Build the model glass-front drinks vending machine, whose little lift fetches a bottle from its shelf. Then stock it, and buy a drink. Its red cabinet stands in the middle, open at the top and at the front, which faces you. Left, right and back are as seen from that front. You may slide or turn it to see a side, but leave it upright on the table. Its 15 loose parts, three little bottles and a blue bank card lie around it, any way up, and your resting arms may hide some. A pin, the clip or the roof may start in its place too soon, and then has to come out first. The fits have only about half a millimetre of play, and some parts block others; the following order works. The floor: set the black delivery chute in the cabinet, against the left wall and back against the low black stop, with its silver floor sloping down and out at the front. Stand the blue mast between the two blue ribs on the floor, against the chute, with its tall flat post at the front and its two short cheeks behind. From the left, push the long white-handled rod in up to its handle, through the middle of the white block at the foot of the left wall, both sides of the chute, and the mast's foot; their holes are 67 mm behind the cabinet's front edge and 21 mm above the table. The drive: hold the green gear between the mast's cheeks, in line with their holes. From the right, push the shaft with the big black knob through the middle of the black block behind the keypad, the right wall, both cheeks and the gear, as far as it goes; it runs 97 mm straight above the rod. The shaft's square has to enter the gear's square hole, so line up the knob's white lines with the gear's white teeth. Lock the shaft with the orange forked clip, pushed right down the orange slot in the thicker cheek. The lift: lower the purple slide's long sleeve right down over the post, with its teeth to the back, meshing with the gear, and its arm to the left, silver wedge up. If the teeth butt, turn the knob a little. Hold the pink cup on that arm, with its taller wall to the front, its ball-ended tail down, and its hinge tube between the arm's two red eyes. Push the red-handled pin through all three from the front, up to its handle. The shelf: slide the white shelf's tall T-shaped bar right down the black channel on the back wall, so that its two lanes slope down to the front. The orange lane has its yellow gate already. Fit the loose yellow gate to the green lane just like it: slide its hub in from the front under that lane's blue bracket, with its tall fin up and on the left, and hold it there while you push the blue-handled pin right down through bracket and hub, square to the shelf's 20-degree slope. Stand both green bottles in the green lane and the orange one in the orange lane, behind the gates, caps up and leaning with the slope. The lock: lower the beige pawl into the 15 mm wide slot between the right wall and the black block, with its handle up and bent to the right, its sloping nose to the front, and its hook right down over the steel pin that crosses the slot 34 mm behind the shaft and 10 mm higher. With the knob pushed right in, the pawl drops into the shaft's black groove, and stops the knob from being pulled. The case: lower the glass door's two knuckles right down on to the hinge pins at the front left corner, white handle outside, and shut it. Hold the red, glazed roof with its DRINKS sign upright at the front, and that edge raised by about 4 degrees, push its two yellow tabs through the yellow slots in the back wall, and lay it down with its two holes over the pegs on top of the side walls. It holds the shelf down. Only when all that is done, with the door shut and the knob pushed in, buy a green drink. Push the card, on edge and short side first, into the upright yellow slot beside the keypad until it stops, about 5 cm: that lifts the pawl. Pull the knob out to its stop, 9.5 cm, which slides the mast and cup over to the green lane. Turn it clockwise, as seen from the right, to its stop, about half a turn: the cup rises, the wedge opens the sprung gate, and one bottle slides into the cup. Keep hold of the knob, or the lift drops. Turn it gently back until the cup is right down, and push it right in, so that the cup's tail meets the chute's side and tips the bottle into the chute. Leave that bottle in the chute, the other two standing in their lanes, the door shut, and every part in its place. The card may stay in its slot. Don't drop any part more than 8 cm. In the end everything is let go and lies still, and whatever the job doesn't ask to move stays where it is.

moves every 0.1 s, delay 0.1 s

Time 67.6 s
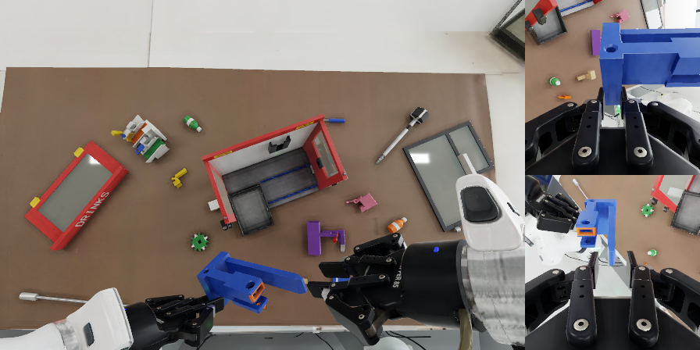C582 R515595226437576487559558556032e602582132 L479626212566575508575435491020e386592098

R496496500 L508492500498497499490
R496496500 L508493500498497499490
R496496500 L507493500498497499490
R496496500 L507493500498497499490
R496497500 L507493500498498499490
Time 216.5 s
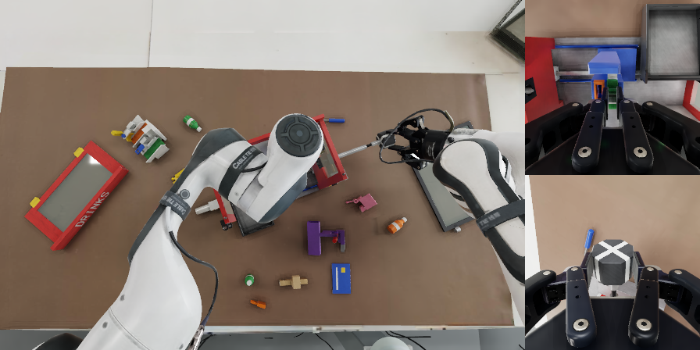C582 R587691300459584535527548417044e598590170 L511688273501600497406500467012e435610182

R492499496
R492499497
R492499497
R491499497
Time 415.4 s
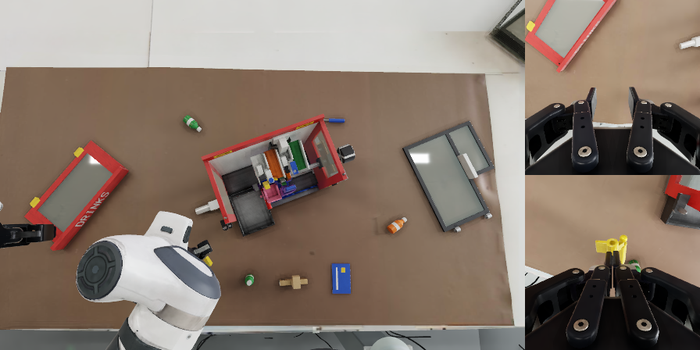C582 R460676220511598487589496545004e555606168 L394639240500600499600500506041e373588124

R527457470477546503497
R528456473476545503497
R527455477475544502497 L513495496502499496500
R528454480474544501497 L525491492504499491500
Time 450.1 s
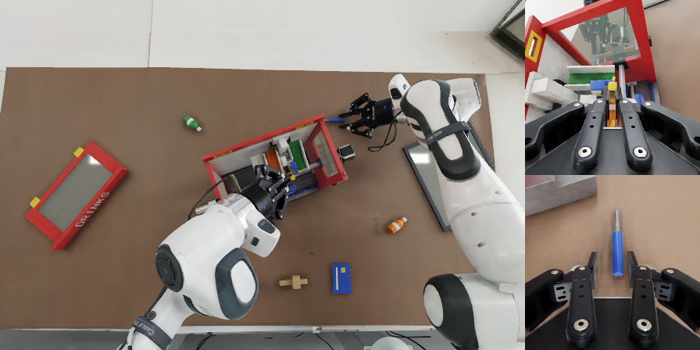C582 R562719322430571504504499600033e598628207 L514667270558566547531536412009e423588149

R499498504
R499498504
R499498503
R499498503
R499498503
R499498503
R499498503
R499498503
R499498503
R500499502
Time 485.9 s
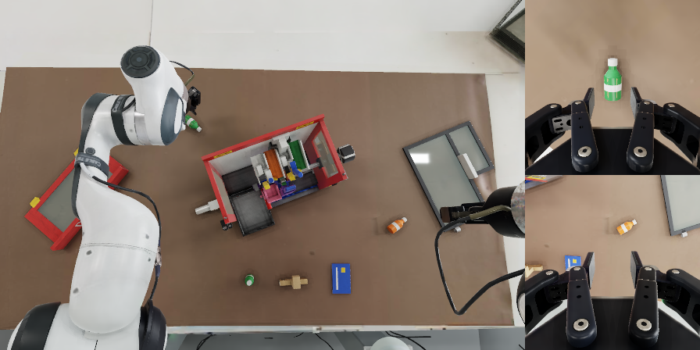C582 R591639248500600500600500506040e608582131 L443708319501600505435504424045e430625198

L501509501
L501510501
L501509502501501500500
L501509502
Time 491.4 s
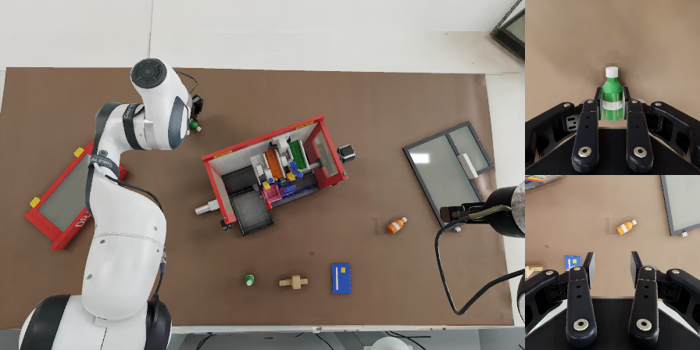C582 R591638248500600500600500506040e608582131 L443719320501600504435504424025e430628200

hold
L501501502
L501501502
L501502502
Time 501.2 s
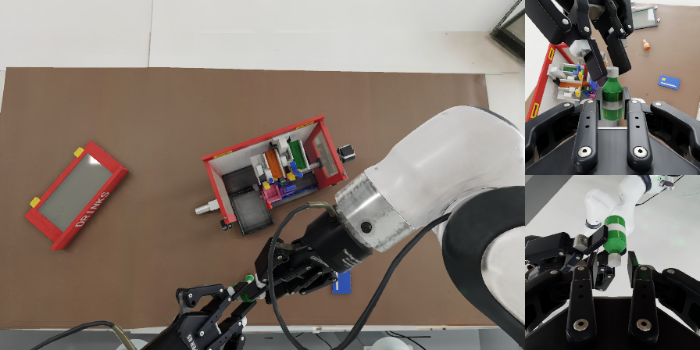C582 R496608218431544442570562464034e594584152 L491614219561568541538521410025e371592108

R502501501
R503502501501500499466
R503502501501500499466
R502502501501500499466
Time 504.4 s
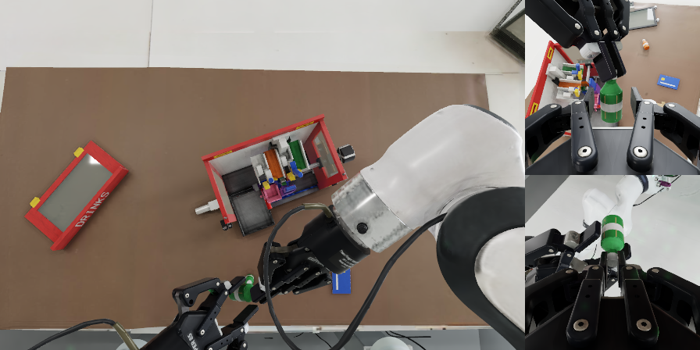C582 R495608218432545442571561465013e594584152 L491615219561568541538520410046e370592108

R502500501 L485483490
L478475484
L472470480
L476476482
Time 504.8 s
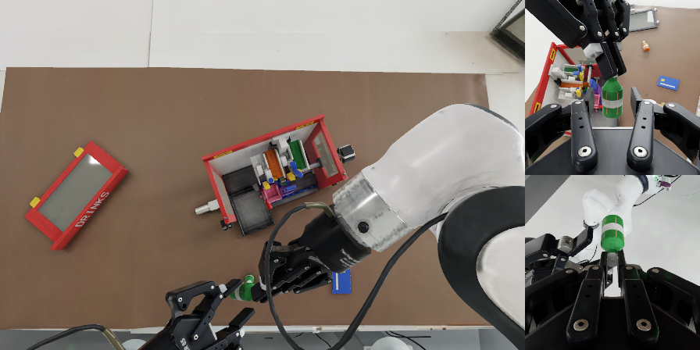C582 R496608218432545442571561465013e594584152 L489611217562567541538520410046e368594106

L482484487
L488492493
L492497497
L494499498
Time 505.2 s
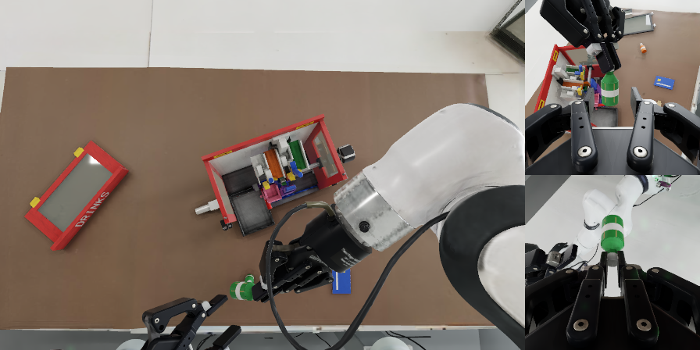C582 R496608218432545442571561465013e594584152 L485607214563566541538520410046e365596104

L494499498
L494499498
L494499498
L494499498
L494498499
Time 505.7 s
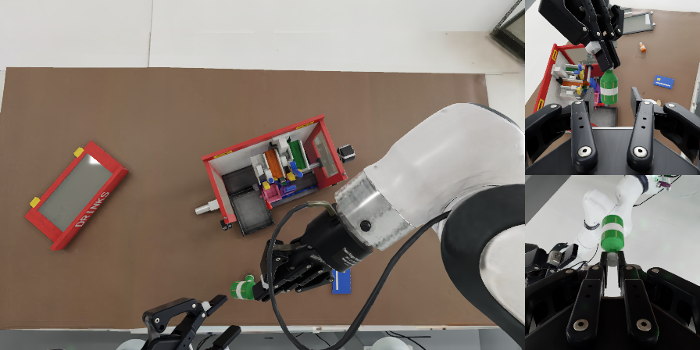C582 R496608218432545442571561465013e594584152 L485607214563566540537520409046e365596104

L494497500
L495497501
L496498501
L498499501
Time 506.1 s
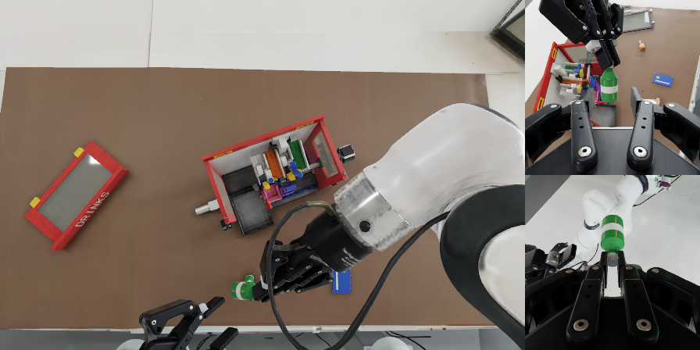C582 R496608218432545442571561465013e594584152 L484606213562567540537520409046e365596103

hold
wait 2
R506507510502504497490 L487505505497494502500
R513515520504507493490 L475510508494489503500
R522525534506511488490 L458515514490482505500
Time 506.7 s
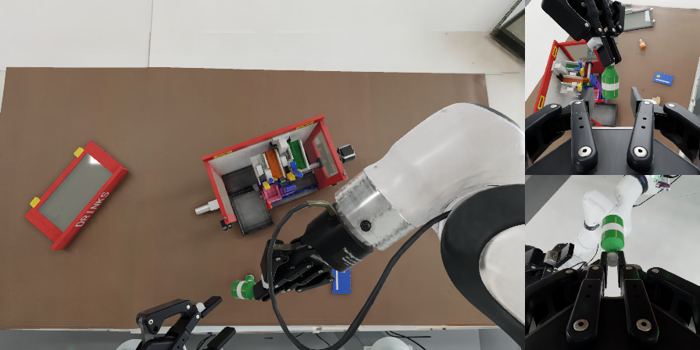C582 R497610220432547444572560465013e594584152 L481608214560569540539519410046e366597102

R527532544508514484490 L447518516486477505500
R533537553510517481490 L437521518483472506500
R536540559511519479490 L431524520481469506500
R535539559510519479490 L428525522480467506500
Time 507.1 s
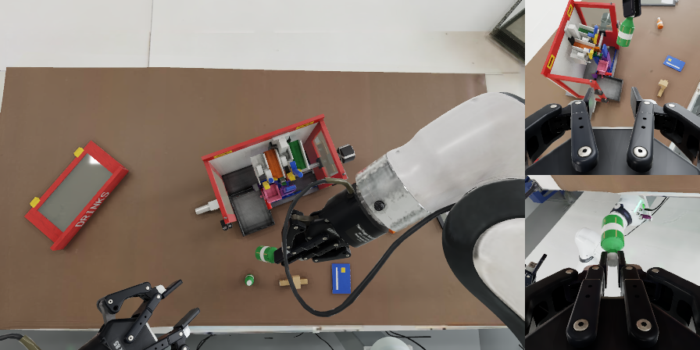C582 R506619232435562456576552460013e595584153 L466613219548578541555510417046e370597097

R534538557510518480490 L427526523480466506500
R530535552509517482490 L427526525480466506500
R527533549508516483490 L428527527479466506500
R523529542507514486490 L430528530479466506495
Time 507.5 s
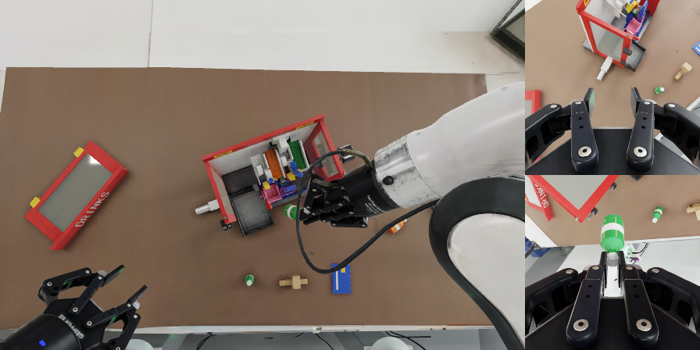C582 R517631248443578474578540451013e595584154 L442621223529588536578500438046e377597093

R520525537506512488490 L431528534478466507495
R517521531506510490490 L432529536478466507495
R515518528505509491490 L432528536477466508500
R512515523504507492490 L436527535479468507500
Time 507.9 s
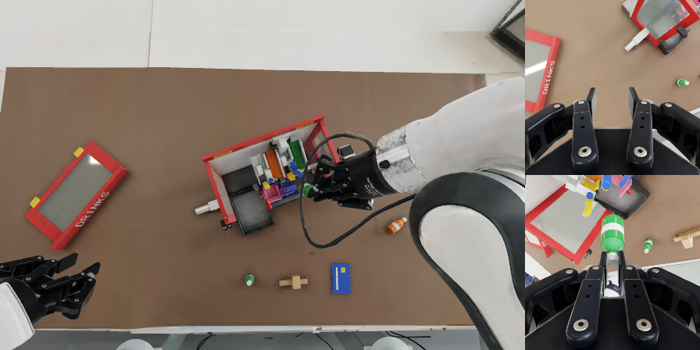C582 R523638258451586484577533445013e594585156 L419630229513596524594495467041e385592098

R510513520504506494490 L439525534480470507500
R507511518503505495490 L449522531483474507500
R505509516503504496490 L456519528485477506500
R503508514503504497490 L474512522490484505500
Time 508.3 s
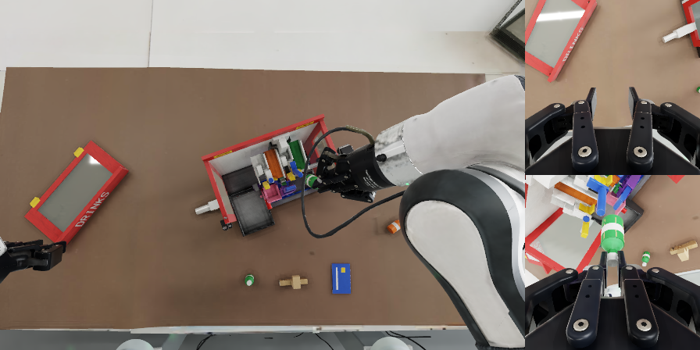C582 R526642262455588488576531443013e593585157 L400637235504600507600497495041e391587111

R502507513503503498490 L487507517494490503500
R501507512502503498490 L497503513497494503500
R501508511502503498490 L500501509498496502500
R500508511502502498490 L501501508499497502500
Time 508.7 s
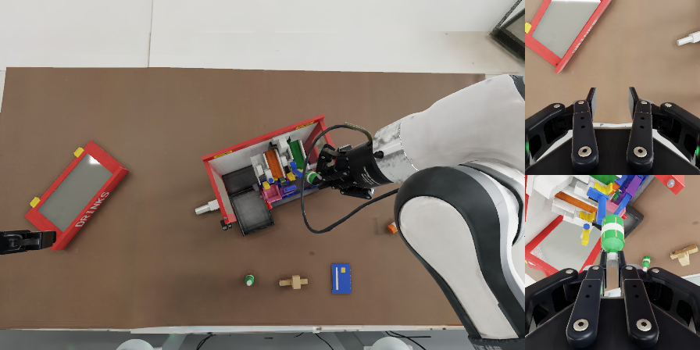C582 R526644264456589489576530442013e593586158 L395639238502600501600498503041e392585118

R500508511502502498490 L501502508499497502500
R500507511502502498490 L501503509499497502500
R500507511502502498490 L501504509499497502500
R499507511502502499490 L501504509499497502500
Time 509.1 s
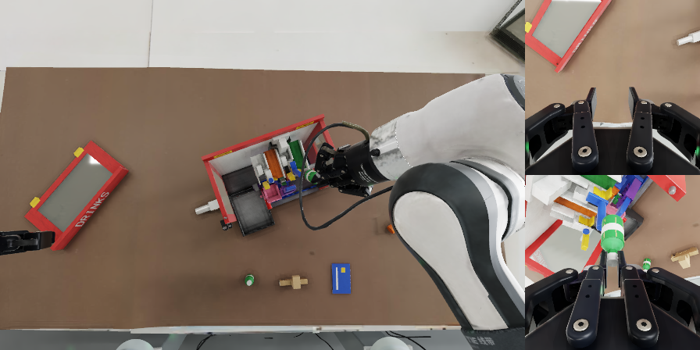C582 R526646265456589489575530441013e592586159 L394638238502600501600498503041e392585118

R499506511502502499490 L501504509499497502500
R499506510503501499490 L501504509499497502500
R499506510503501499490 L501504509499497502500
R499506510 L501504509499498502500
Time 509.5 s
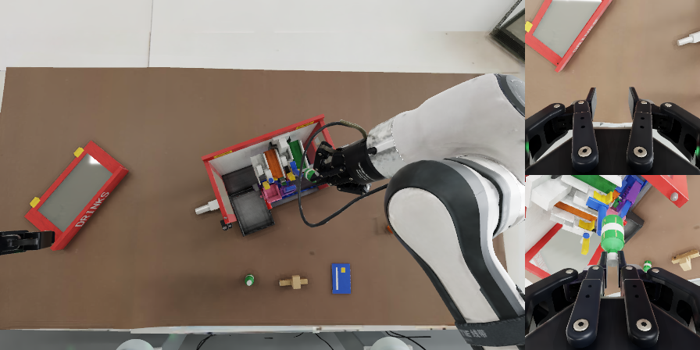C582 R526647266456589489575529441013e592586160 L394638238501600501600499504041e392585118

R499506510 L502503508
R498507510 L503502506
R498508510 L503500504
R498509511 L503499502
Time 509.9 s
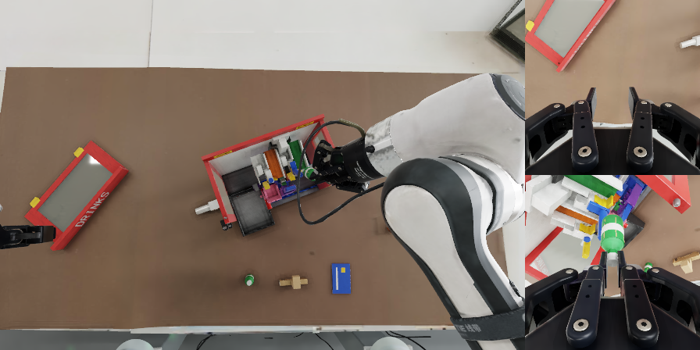C582 R526649267457589489575529441013e592587160 L394639239500600499600500506041e393584121

R497510511 L503499501
R497511512 L503500500
R496512513 L502500500
R495514513
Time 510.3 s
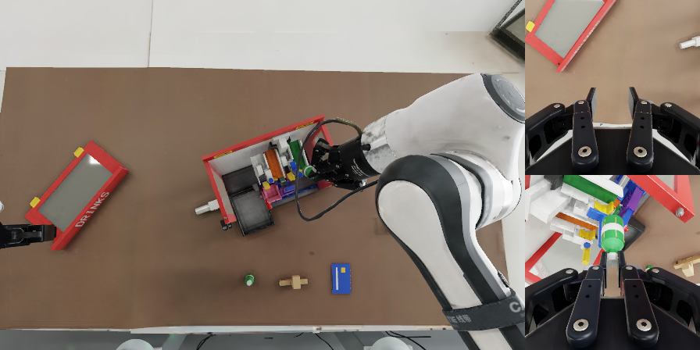C582 R525652269457590490575529440013e591587162 L394639240500600500600500506041e393584121

R495514514
R495510512
R495506510
R496501508
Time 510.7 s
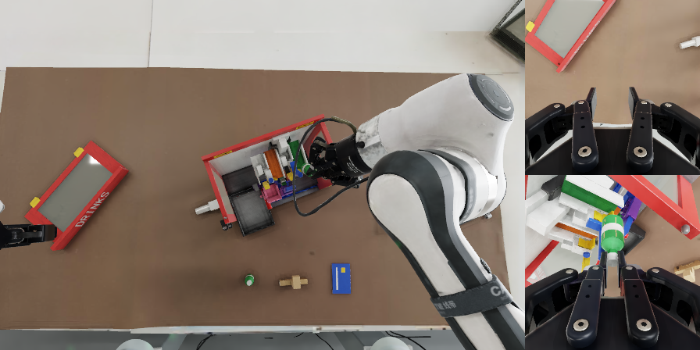C582 R525655270458590490575528440013e590588163 L394639240500600500600500506041e393584121

R496499507
R496498507
R496498507
R496498507
R496498507
R496498507
R496498505
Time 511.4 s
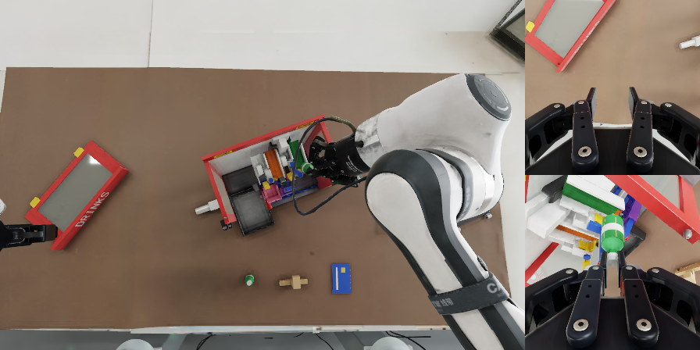C582 R525656271458590490575529440013e590588164 L395639240499600500600501506041e393584121

R496499503
R496499502
R497499502
R498500502
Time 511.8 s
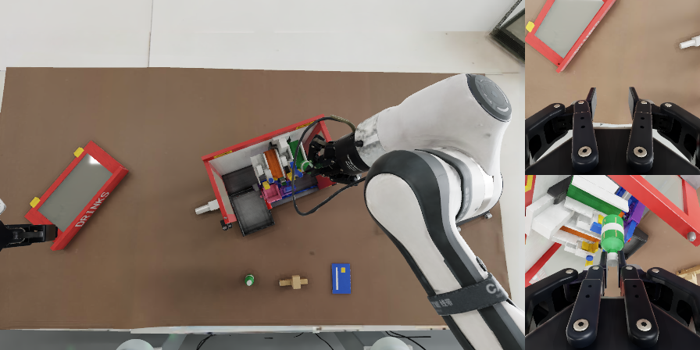C582 R525655272457590491575530441013e590588164 L395639240499600500600501506041e393584121

R498500502
R498500502
R498500501
R498500501
R498500501
R498500501
R498500501
R498500501
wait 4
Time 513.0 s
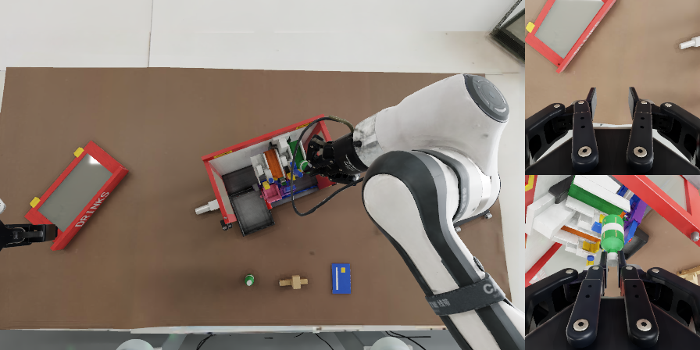C582 R524655272457590492575530441013e589588164 L395639240499600500600501506041e393584121

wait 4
R500502501
R499505502499500500490
R499506502
R498508503
R498509503
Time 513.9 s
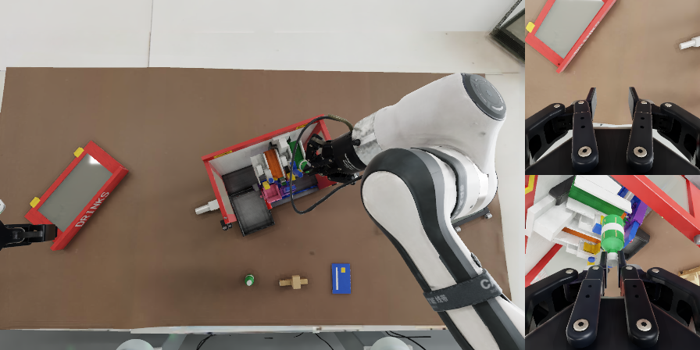C582 R524657272457590491575530441013e589589165 L395639240499600500600501506041e393584121

R499508503
R499508503
R499508503
R499507503
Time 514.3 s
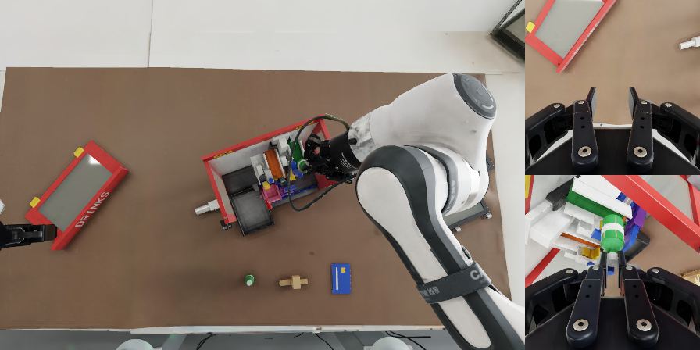C582 R523659273457590491575530441013e588589166 L395639240500600500600501506041e393584121

R499507503
R499508503
R499507503
R499508503
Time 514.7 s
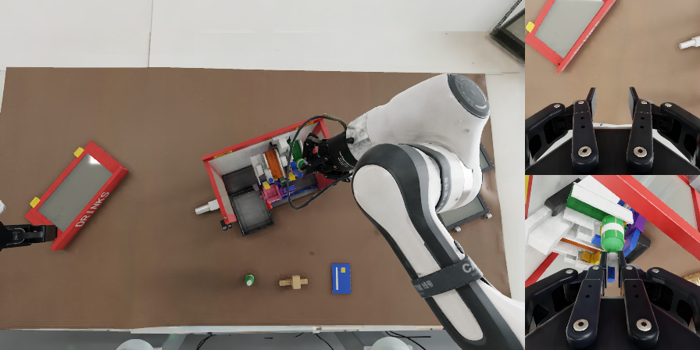C582 R523661274457590491575530441013e588590167 L395639240500600500600500506041e393584121

R499509503
R499508502
R499508502
R499509502
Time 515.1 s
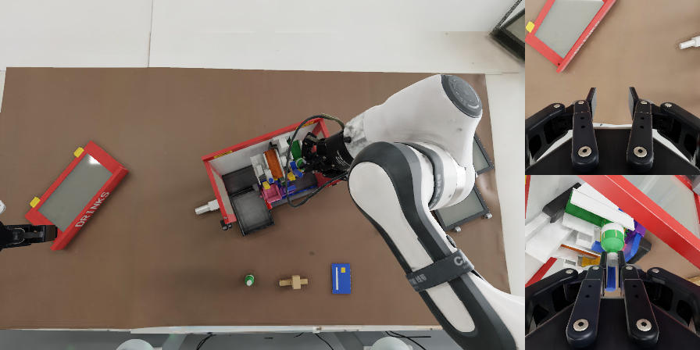C582 R523663275457590491575530441013e587590168 L395639240500600500600500506041e393584121

R499509502
R499511503
R500500500
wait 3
R500500500500500500524
R500500500500500500524
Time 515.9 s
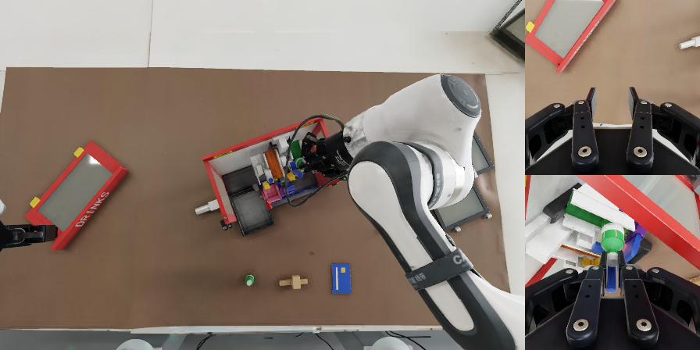C582 R523663275457590491575530441013e587590168 L395639240500600500600500506041e393584121

R500500500500500500524
R500500500500500500514
hold
hold
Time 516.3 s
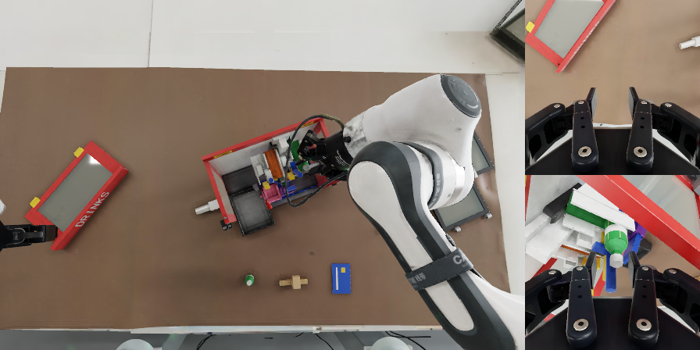C582 R523663275457590491575530441037e587591168 L395639240500600500600500506041e393584121

hold
hold
hold
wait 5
R504493501
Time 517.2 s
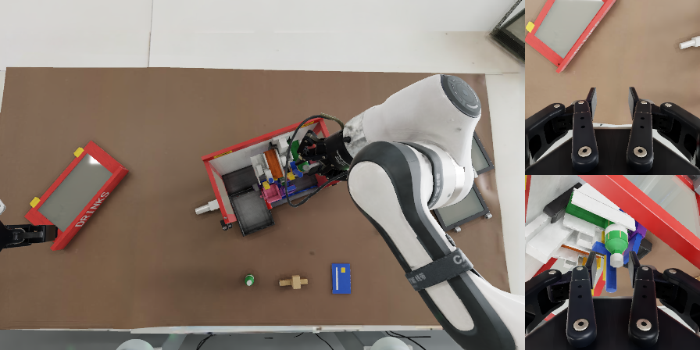C582 R522663275457590491575530441037e587591168 L395639240500600500600500506041e393584121

R507486501
R510480501
R513476499
R514474497
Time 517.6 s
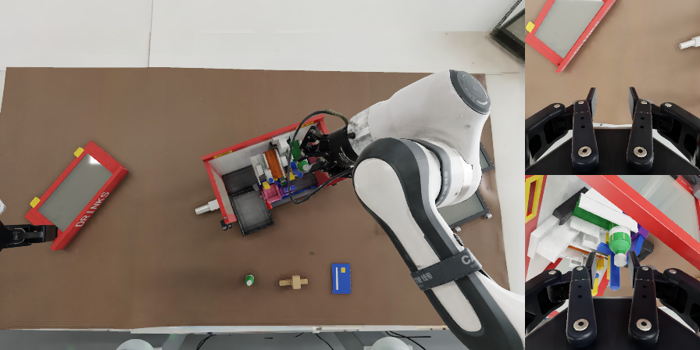C582 R524660277456590492574531441037e588591168 L395639240500600500600500506041e393584121

R515473496
R512480494
R509488493
R507494492
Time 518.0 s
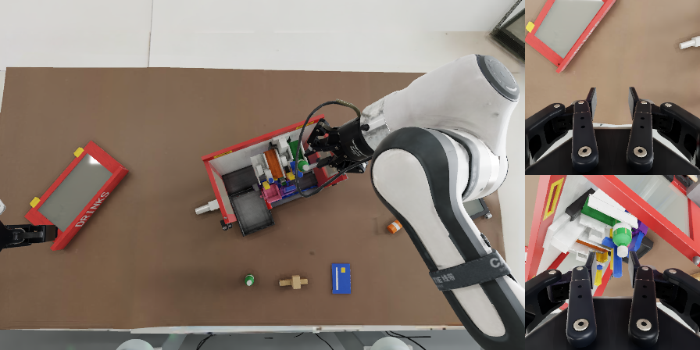C582 R526654278456589492574532441037e589591169 L395639240500600500600500506041e393584121

R506497491
R506498491
R506498491
R506498491
R506498491
R506498491
R505497493
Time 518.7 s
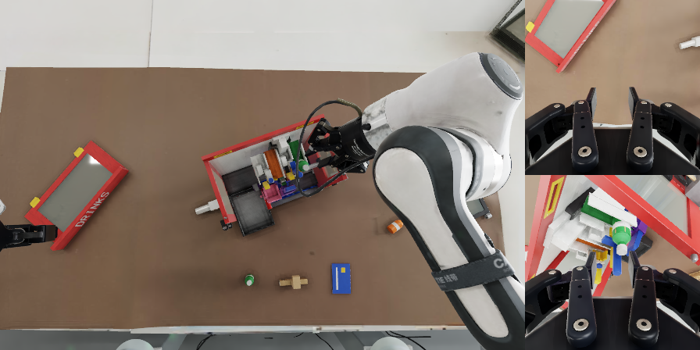C582 R527653278456589491575531441037e589590168 L395639240500600500600500506041e393584121

R505497495
R503498496
R502500497
R502501498
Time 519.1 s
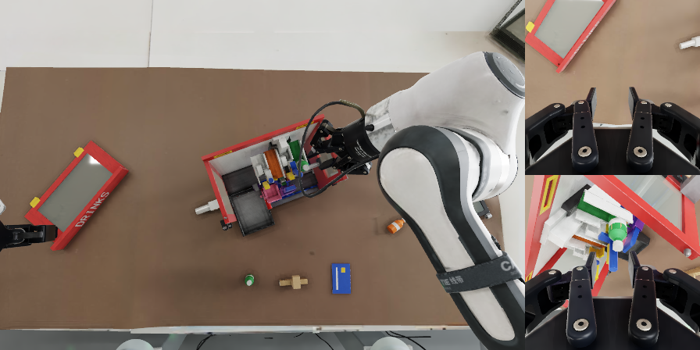C582 R527653277456589491575531441037e589590168 L395639240500600500600500506041e393584121

R502501498
R502501498
R502501498
R501501498
R501501498
R500500498
hold
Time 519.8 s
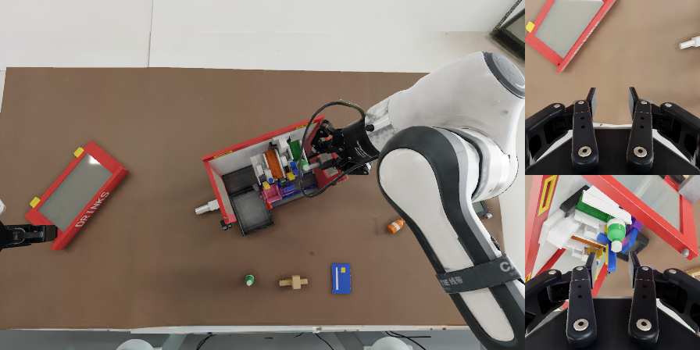C582 R528653277457590491575530441037e589590168 L395639240500600500600500506041e393584121

hold
hold
hold
hold
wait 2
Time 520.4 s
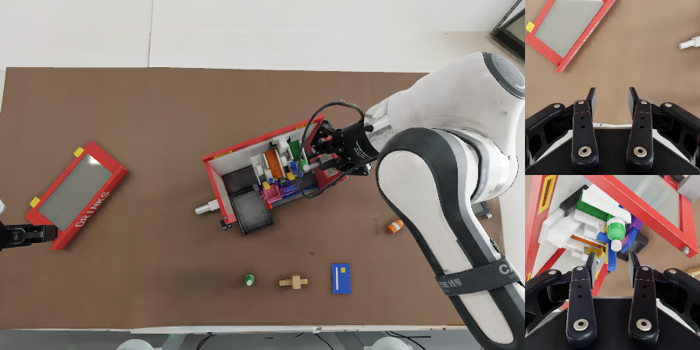C582 R528652277457590491575530441036e589590168 L395639240500600500600500506041e393584121

hold
R494500487501498498500
R488498475502495496500
R479502458504492494500
R472506446505490493500
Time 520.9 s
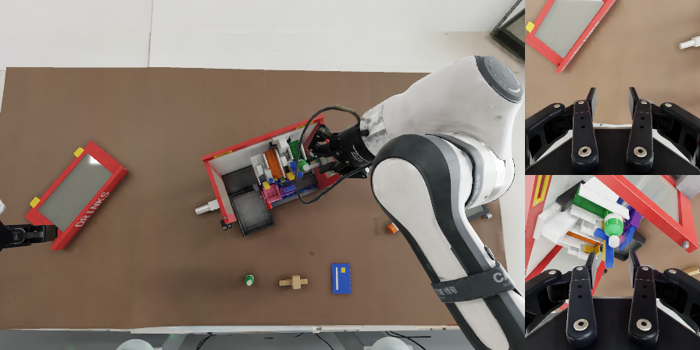C582 R526653273460591490578528443036e589589166 L395639240500600500600500506041e393584121

R468519437506488492500
R467530433507488492500
R468540433508488491500
R470546434508488492500
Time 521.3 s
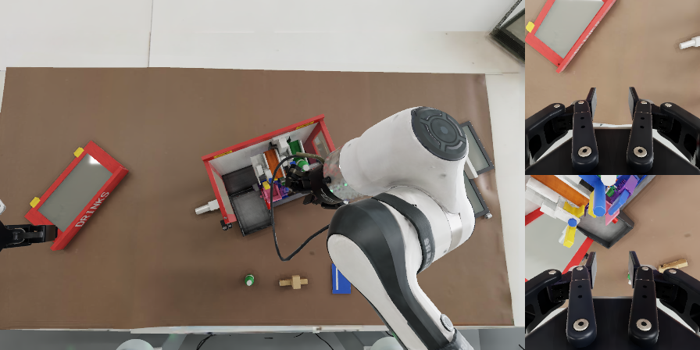C582 R516657255471595489587522455036e590586156 L395639240500600500600500506041e393584121

R471549437508488492500
R473550439508488492500
R473550441508488492500
R473550442508488492500
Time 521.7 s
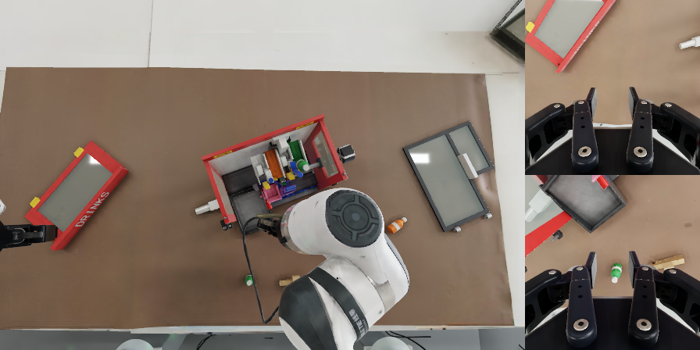C582 R505674233484598492595513471036e590584148 L395639240500600500600500506041e393584121

R472549443508488493500
R471549444507488493500
R473545447507489494500
R473542451507490494500
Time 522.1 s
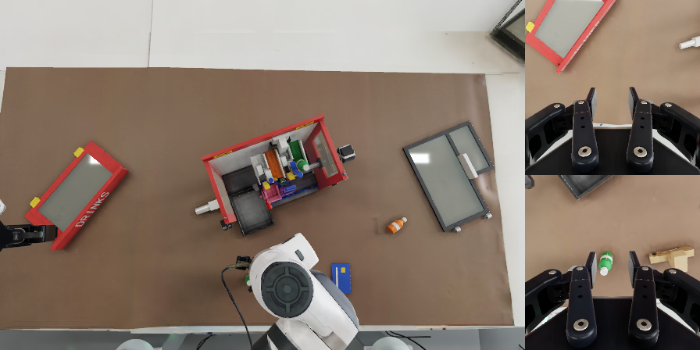C582 R497689213494600497599505484036e588583144 L395639240500600500600500506041e393584121

R475537460506491495500
R476533468504492496500
R481523483503495498500
R486515496
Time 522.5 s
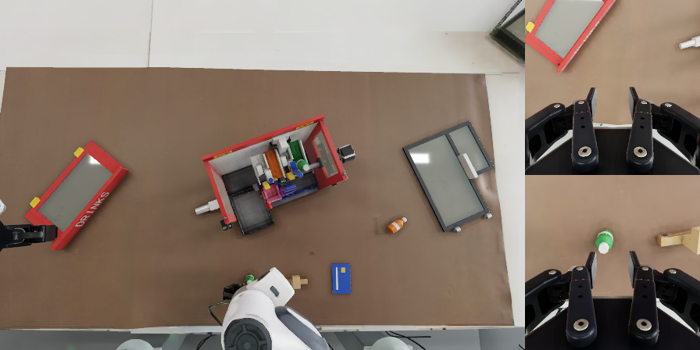C582 R492698200501600502600499493036e586584143 L395639240500600500600500506041e393584121

R490508504
R492505506
R492504506
R493504505
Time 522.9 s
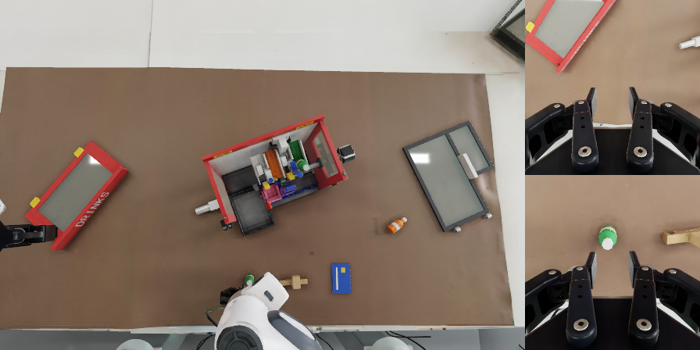C582 R491699200502600502600499494036e585584144 L395639240500600500600500506041e393584121

R494504505
R494503504
R495503504
R496502503
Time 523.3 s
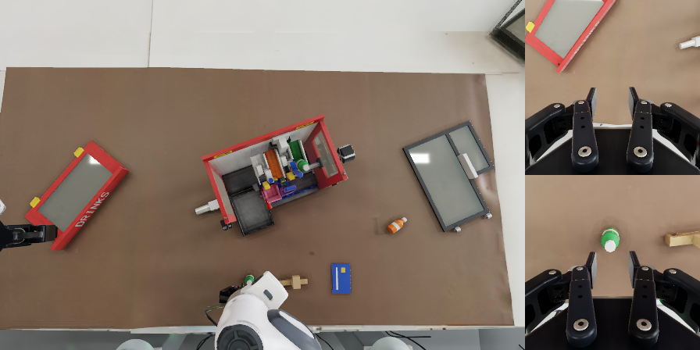C582 R490700200501600503600499494036e584584144 L395639240500600500600500506041e393584121

R496500502
R496500501
R496499501
R496499501
R497499502
R497499502
R497499502
R497499501
R497499501
R497499501
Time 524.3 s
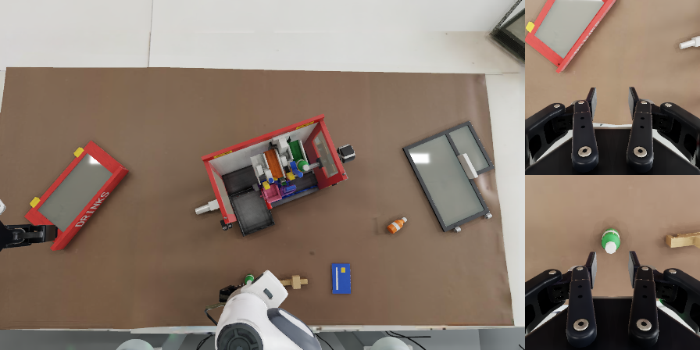C582 R490700201501600503600500494036e584584145 L395639240500600500600500506041e393584121

R497499501
R497499501
R497499501
R498500501
R498500501
